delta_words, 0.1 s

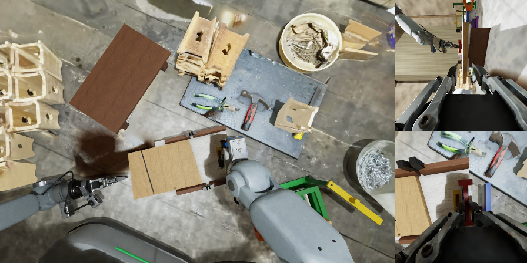R 107 852 -1, -4 98 21, 99 0 16, 10. L -270 881 -89, 97 0 24, 0 100 1, 35. Camera 1003, 0 100 9, 100 0 0

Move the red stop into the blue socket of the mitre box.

R down 7 away 3 tipaway 1 close 10 L right 0 tipaway 0 open 1
